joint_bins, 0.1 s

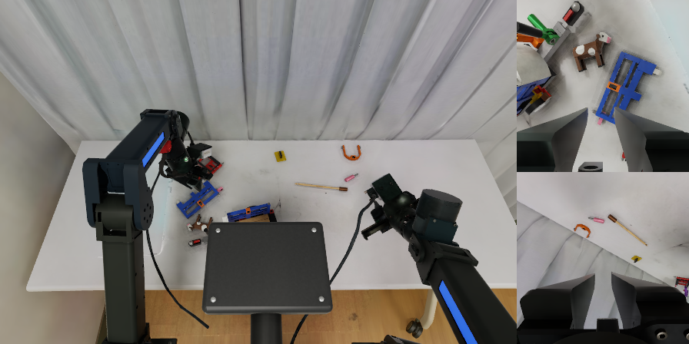R joints -14 72 32 -4 -18 -40, 338 -274 211, 75 12 -65, -42 84 -34, 20. L joints -3 139 112 -74 12 27, 420 201 108, -17 -19 -97, 45 86 -25, 29. Camera 21 13 852, 52 1 -85, 2 -100 0

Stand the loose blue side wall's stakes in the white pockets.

128 128 128 128 128 128 61 131 134 133 128 129 101 88
